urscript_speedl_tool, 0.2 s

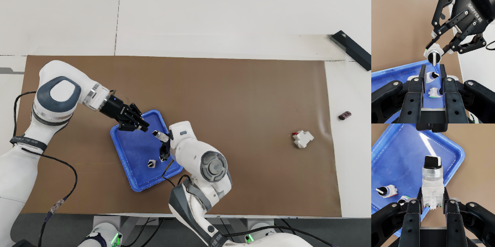R -69 699 43, -41 88 24, 51 0 86, 29. L -145 661 86, 74 49 -46, -7 -62 -78, 21. Camera 870, 2 99 15, 100 -2 0

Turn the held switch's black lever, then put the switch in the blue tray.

speedl(in_tool([0.000, 0.000, 0.000, 0.00, 0.00, 0.00]), a=5) # right
rq_move(255) # right
speedl(in_tool([0.006, 0.007, 0.052, 0.05, -0.01, -0.01]), a=5) # left
rq_move(195) # left
